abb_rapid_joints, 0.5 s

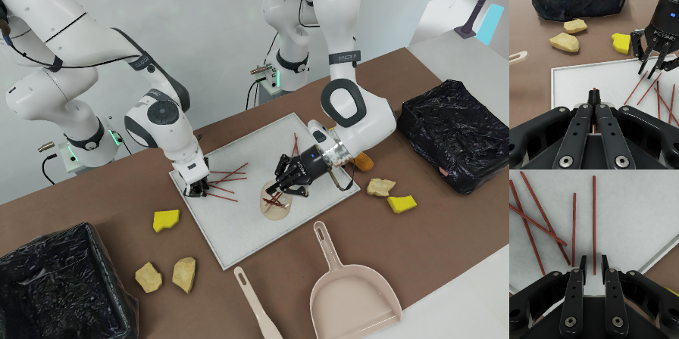R joints 18 -5 15 -149 6 154 -18, 395 -141 24, 11 12 -99, 73 -68 0, 22. L joints -26 16 0 -110 -69 120 115, 546 2 152, -10 -83 -56, -99 11 2, 2. Camera 906 -237 961, -46 24 -85, 46 89 0
T_ROB_R: MoveAbsJ [17.6,-4.6,15.2,-148.9,5.7,153.9,-18.4], vmax, fine, tool0;
T_ROB_R: g_MoveTo 22.3;
T_ROB_L: MoveAbsJ [-25.7,15.9,0.0,-109.8,-68.5,120.0,114.9], vmax, fine, tool0;
T_ROB_L: g_MoveTo 2.0;

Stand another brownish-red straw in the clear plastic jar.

T_ROB_R: MoveAbsJ [17.5,-4.0,15.3,-149.6,5.2,155.6,-18.2], vmax, fine, tool0;
T_ROB_L: MoveAbsJ [-25.6,16.9,0.0,-110.4,-69.5,121.1,117.1], vmax, fine, tool0;
T_ROB_L: g_MoveTo 0.0;
